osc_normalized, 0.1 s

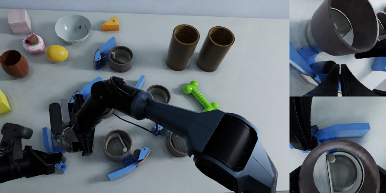R 216 148 74, -13 51 -85, 97 25 0, 82. L 156 183 67, 34 -62 -70, -30 -78 55, 2. Camera 8 5 704, 46 -8 -88, -2 -100 9

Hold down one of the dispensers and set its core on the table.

[0.027, -0.084, 0.059, 0.000, 0.001, -0.076, -0.43, 0.000, 0.000, 0.000, 0.000, 0.000, 0.000, 0.97]
